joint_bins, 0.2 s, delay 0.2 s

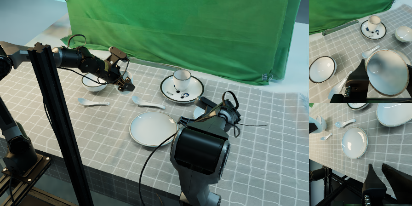R joints -4 69 -32 33 45 -28, 216 -206 112, 25 45 -86, 10 -89 -44, 31. L joints -33 87 -56 11 22 -14, 348 85 150, 57 -31 -76, -46 -89 1, 69. Camera -417 -340 838, 69 28 -67, 37 -93 0

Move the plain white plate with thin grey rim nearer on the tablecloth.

123 155 114 141 139 120 74 128 127 129 130 127 126 129
